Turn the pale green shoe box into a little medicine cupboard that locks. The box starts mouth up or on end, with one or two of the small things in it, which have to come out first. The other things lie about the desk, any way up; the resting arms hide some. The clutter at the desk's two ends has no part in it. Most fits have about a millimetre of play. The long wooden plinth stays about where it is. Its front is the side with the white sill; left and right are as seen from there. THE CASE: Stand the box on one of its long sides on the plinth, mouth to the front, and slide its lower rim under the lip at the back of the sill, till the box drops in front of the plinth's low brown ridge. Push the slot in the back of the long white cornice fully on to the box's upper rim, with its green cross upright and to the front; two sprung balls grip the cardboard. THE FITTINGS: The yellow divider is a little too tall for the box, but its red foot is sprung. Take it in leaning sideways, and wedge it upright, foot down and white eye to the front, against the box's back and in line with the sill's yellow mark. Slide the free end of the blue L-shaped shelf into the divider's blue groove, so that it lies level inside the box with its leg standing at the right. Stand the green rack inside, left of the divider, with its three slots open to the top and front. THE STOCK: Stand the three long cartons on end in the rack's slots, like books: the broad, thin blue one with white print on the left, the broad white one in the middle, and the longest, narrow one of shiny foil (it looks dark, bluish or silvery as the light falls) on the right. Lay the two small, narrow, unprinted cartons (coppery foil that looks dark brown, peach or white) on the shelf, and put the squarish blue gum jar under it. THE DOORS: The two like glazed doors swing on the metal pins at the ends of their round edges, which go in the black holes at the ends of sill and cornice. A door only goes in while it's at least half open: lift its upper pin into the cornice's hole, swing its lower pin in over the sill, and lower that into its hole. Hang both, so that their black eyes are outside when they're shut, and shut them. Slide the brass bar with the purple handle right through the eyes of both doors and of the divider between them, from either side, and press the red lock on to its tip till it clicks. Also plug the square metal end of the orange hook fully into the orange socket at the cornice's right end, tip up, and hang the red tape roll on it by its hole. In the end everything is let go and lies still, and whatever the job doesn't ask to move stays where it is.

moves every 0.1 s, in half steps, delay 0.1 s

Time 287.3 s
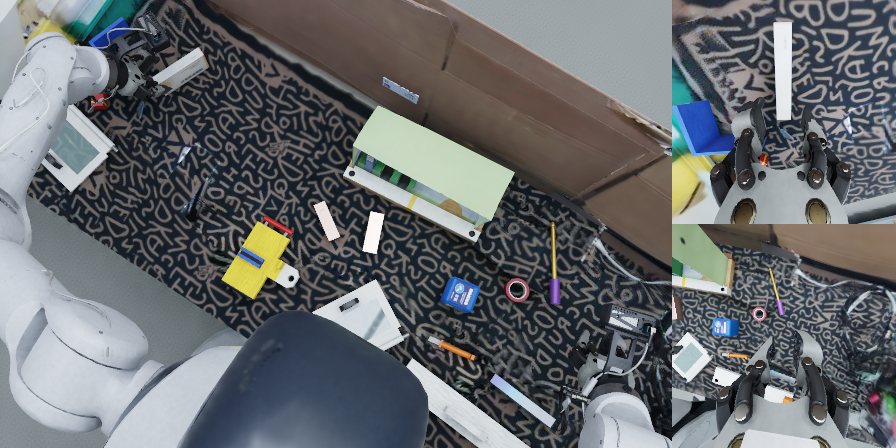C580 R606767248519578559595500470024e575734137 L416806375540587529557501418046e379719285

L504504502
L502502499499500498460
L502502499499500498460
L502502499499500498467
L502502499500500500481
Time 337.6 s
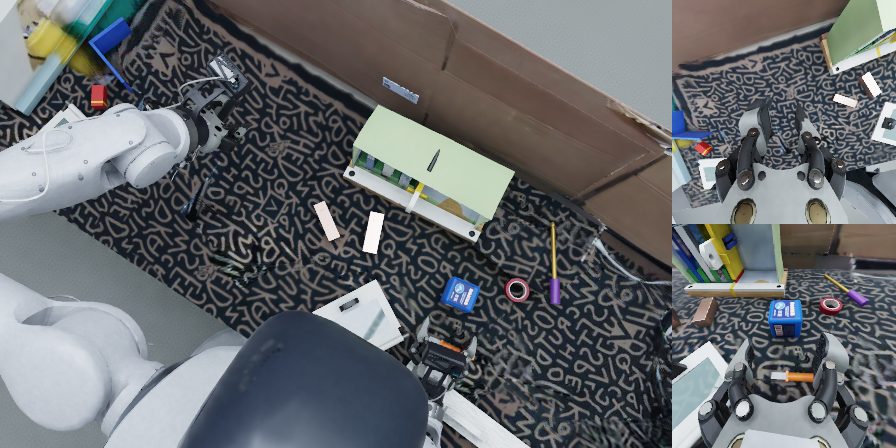C580 R556805255537526589592501461083e561747137 L461767341546579542567500426028e367692278

Re492504498
Re491504496
hold
hold
hold
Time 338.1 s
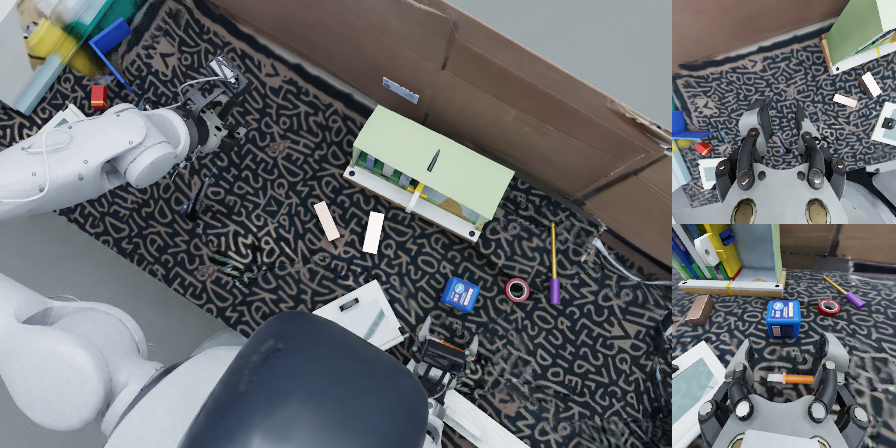C580 R556805255538526589592500461083e560748139 L461767341546579542567500426028e367692278

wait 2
R508506521
R517512543501502502500
R522510550
R520508544
R517506532
R514504527
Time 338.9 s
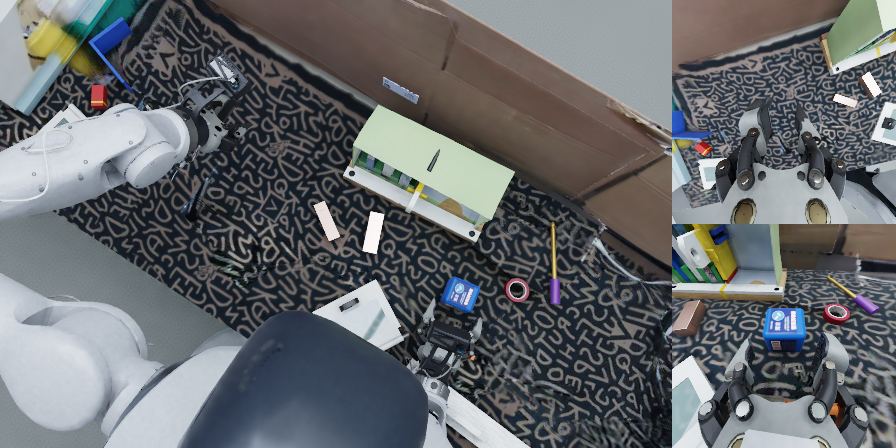C580 R560808264538526589592501461083e559751143 L461767341546579542567500426028e367692278

R509502515e490508506
R504500507e491504501
R502502499500502500460
R501502497500500500460
R501502497500500500460
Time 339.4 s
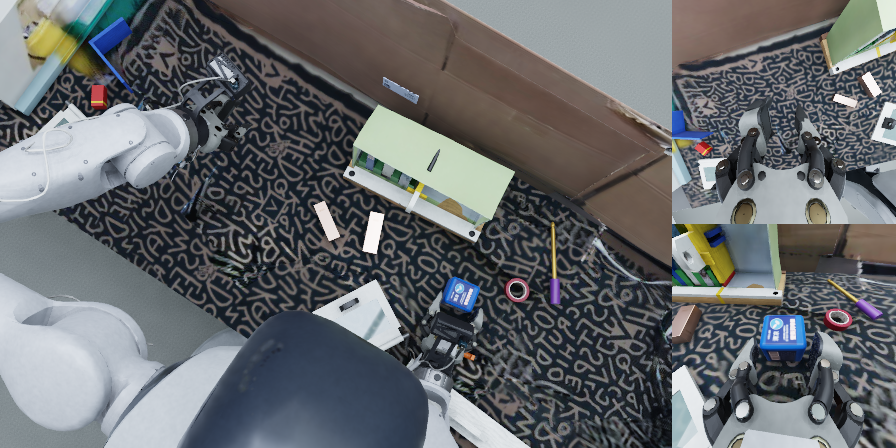C580 R561808266538526589592501460061e558753145 L461767341546579542567500426028e367692278

R502502499499500498460
R502502499499500498460
R502502499500500500460
R501478497
R502456496
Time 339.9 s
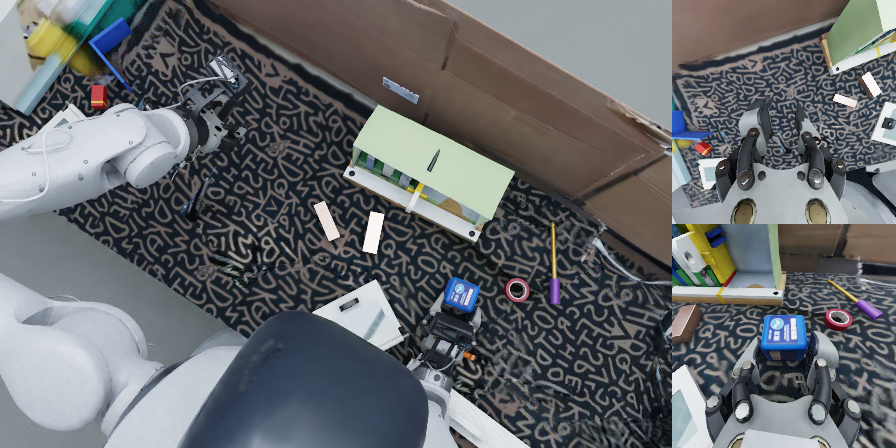C580 R560806266538526589592501460061e559752144 L461767341546579542567500426028e367692278

R502442499
R503444501
R503466501
R502486499e497498495
Re492502495
